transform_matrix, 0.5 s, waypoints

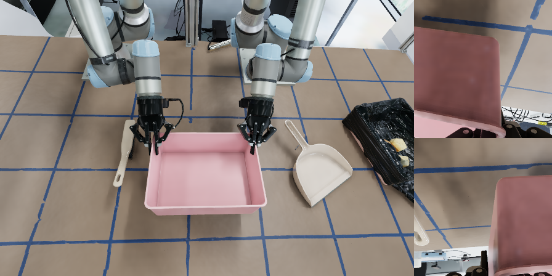R 549 -117 146, 78 6 -63, -1 100 8, 17. L 546 201 148, 77 -10 -63, -1 99 -16, 4. Camera 874 2 792, -50 7 -86, 3 100 6
right matrix: -0.629 -0.010 0.777 0.549 0.056 0.997 0.059 -0.117 -0.775 0.081 -0.627 0.146; gripper: 0.017
left matrix: -0.639 -0.009 0.769 0.546 -0.129 0.987 -0.097 0.201 -0.758 -0.161 -0.632 0.148; gripper: 0.004

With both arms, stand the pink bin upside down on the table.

right matrix: -0.704 -0.004 0.710 0.545 0.051 0.997 0.056 -0.117 -0.709 0.076 -0.702 0.158; gripper: 0.000
left matrix: -0.712 -0.027 0.701 0.543 -0.129 0.987 -0.094 0.201 -0.690 -0.157 -0.707 0.159; gripper: 0.000
